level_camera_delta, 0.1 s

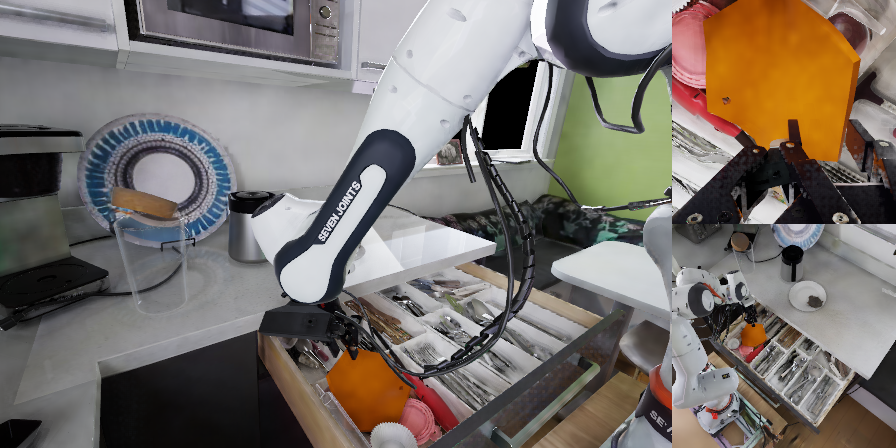R 34 444 550, 40 91 11, -82 31 47, 40. Camera 378, 1 30 95, 100 -4 0

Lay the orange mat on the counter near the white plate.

R493518505502501500501
